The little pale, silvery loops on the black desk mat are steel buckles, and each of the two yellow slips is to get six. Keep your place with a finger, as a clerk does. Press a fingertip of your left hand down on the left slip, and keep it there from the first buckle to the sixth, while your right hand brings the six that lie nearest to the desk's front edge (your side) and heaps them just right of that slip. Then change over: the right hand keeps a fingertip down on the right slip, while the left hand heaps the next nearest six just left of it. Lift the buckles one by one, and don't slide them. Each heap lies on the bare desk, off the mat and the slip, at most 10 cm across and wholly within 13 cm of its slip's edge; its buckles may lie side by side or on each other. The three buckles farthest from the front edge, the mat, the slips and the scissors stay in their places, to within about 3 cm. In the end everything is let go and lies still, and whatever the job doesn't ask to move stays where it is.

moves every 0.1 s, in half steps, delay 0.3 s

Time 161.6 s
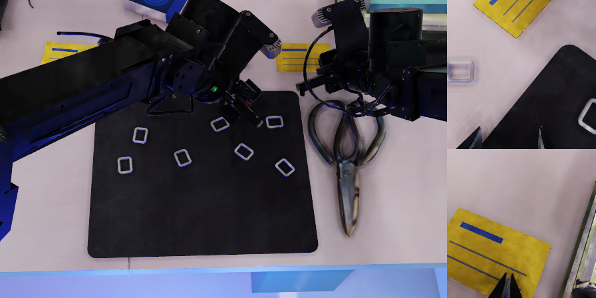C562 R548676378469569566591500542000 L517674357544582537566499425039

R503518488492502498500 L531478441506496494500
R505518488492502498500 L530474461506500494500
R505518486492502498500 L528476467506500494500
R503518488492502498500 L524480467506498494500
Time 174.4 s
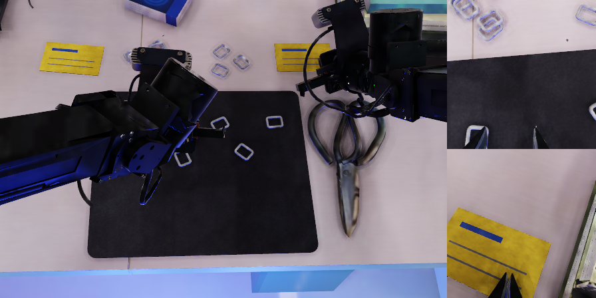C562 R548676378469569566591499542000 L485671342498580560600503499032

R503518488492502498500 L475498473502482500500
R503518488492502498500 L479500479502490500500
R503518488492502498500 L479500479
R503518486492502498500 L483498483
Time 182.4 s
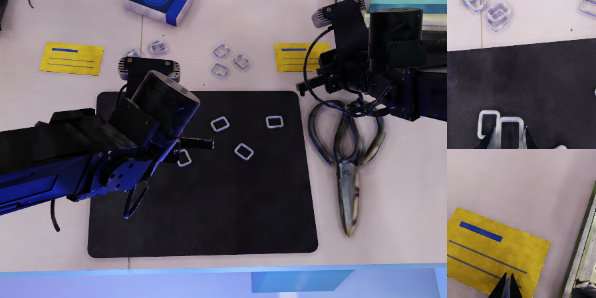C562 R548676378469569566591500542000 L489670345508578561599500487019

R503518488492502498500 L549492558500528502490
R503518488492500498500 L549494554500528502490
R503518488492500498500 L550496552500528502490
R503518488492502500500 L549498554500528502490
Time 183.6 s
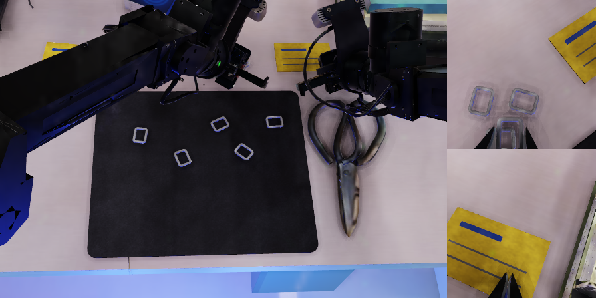C562 R548676378469569566591500542000 L512673375533580551584500445019

R503518488492502498500 L512504511502514500490
R503518488492502498500 L510504510502512500490
R503518488492502498500 L510500510502512498490
R503518488492502498500 L510500510502512498490
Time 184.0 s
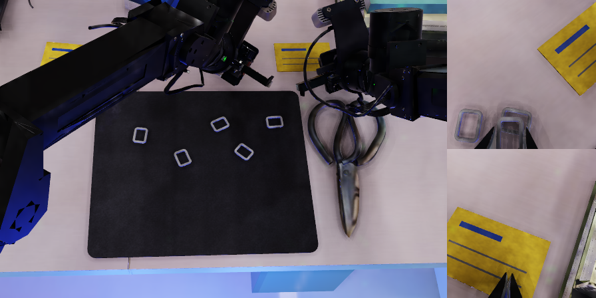C562 R548676378469569566591500542000 L514676376537580547579500439019

R503518486492502498500 L508502508500512498490
R503518486492500498500 L506504504500508500514
R503518488492500498500 L502504500500504502508
R503518488492502500500 L502504496500502502505
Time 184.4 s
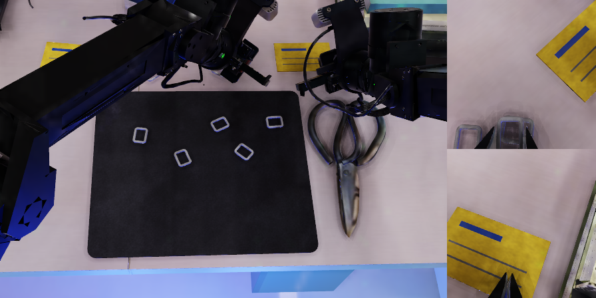C562 R548676378470569566591499542000 L516677379541579546575499434019

R503518488492502500500 L502500496
R503518488492502498500
R503518488492500498500
R503518488492500498500
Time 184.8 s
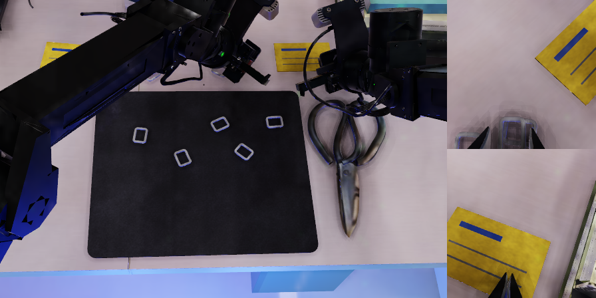C562 R548676378470569566591500542000 L516677379541579545574500433026

R503518486492502500500
R503518486492502500500
R503518488492502500500
R503518488492500498500 L500490498
R503518488492500498500 L500482498
R503518486492502498500 L491468480498510500514
R503518486492502500500 L482454465500518498514
R503518488492502500500 L474456451504520496508
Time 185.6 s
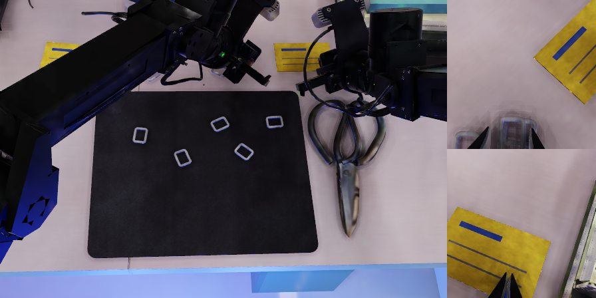C562 R548676378470569566591500542000 L516677378541580544574500432026

R503518488492500498500 L472460449506518494500
R503518486492500498500 L472466455508516492500
R503518486492502498500 L472472453508516492500
R503518488492502500500 L472474451508516492500
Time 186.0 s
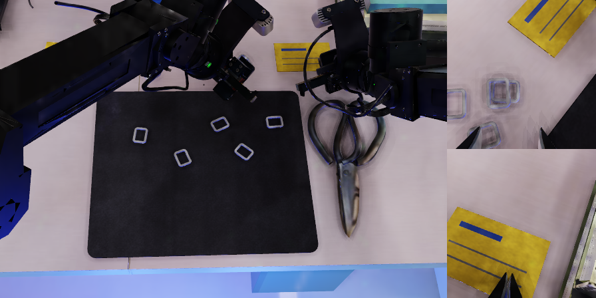C562 R548676378469569566591500542000 L511674367544582536565499424039

R503518488492502500500 L476476451508516492500
R503518488492502498500 L476478451508516492500
R503518488492500498500 L474480449506516494500
R503518488492500498500 L476482455506516494500
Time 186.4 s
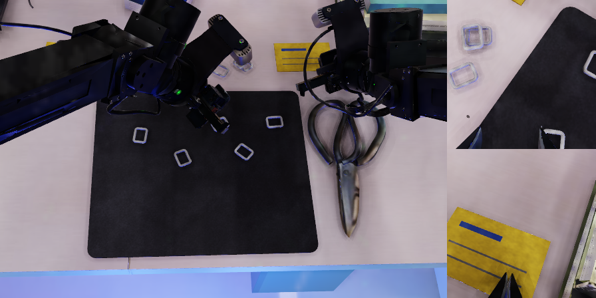C562 R548676378469569566591500542000 L504673354548582532557498418039

R503518486492502498500 L480484461506516494500
R503518488492502500500 L484486467506516492500
R503518488492502500500 L485488473506514494500
R503518488492502498500 L491486486506510494500
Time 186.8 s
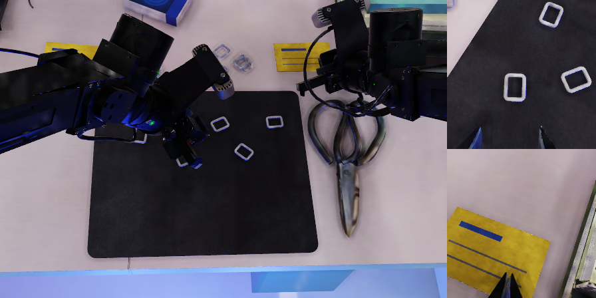C562 R548676378470569566591500542000 L499672341552581526547498412039

R503518488492500498500 L494486490506506494500
R503518486492500498500 L496488492504502494500
R503518488492502498500 L496488494504500494500
R503518488492502500500 L498488496504500494500
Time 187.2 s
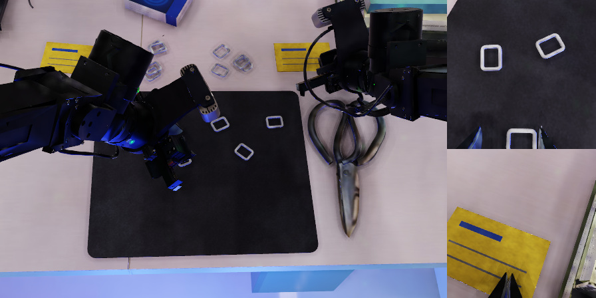C562 R548676378469569566591500542000 L496673336554581523542498409039

R503518488492502500500 L498488496504500494500
R503518488492502498500 L500486502504500494500
R503518488492500498500 L502490502504500494500
R503518488492500498500 L502494502504500494500
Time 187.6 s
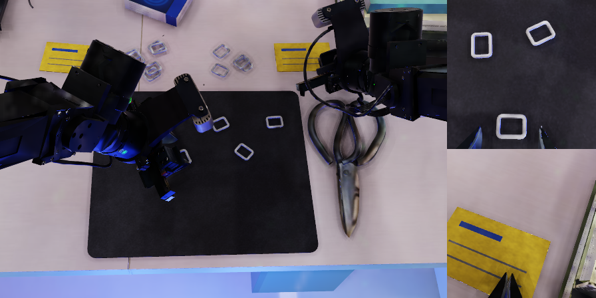C562 R548676378469569566591500542000 L494673333554581523542498409039

R503518486492502498500 L502494502504500494500
R503518488492502500500 L504490506504500494500
R503518488492502500500 L504486510504500494500
R503518488492502498500 L504484510504500494500
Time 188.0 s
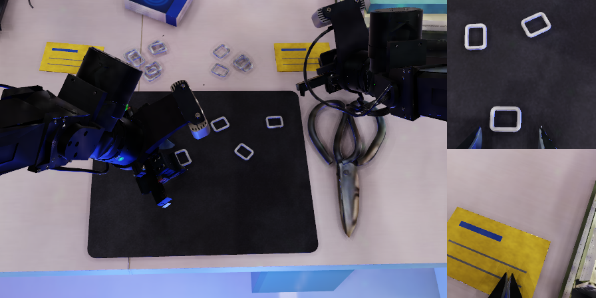C562 R548676378469569566591500542000 L493675332554581523542498409039

R503518488492500498500 L506486508504500494500
R503518488492500498500 L506486508504500494500
R503518486492502498500 L504486510504500494500
R503518488492502500500 L504486508504500494500
R503518488492502500500 L506486508504500494500
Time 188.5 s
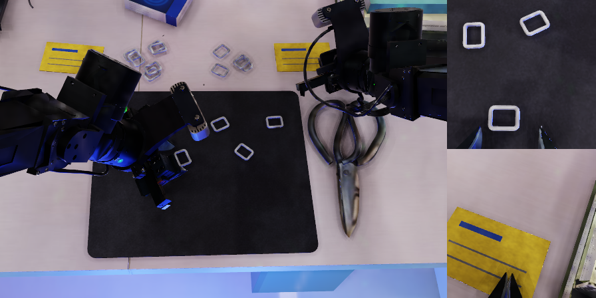C562 R548676378469569566591500542000 L493675332554581523542498409039

R503518488494502498500 L506486508504500494500
R503518488494500498500 L506486510504500494500
R503518488492500498500 L504486510
R503518486492502498500 L504486508
R503518486492502500500 L506486508
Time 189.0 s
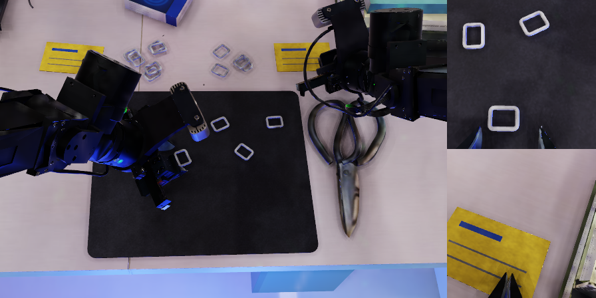C562 R548676378469569566591499542000 L493674332555580524542498409039

R503518488492502500500 L506486508
R503518488492502498500 L504486510
R503518488492500498500 L504486510
R503518486492500498500 L506486508
